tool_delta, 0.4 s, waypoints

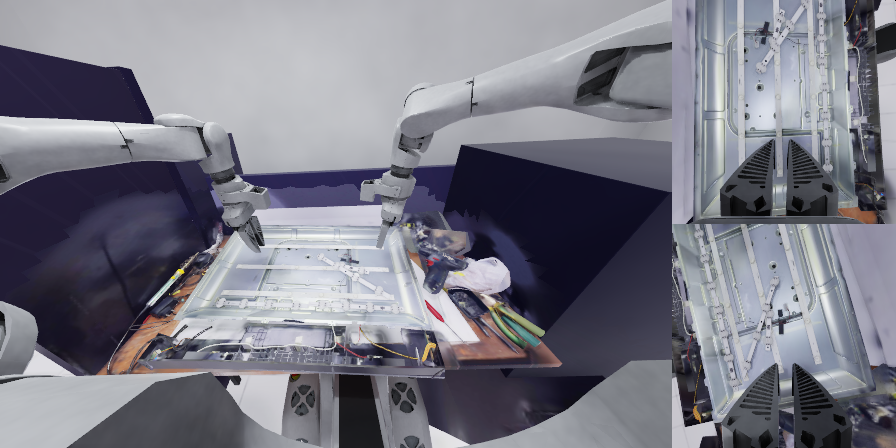R 133 378 523, -13 99 10, 31 -5 95, 24. L -277 368 512, 9 99 9, -9 10 -99, 24. Base. Camera 565, -2 50 87, 100 5 0

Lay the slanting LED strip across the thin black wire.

R558425562491506516499 L500500500500500500499 B500500500
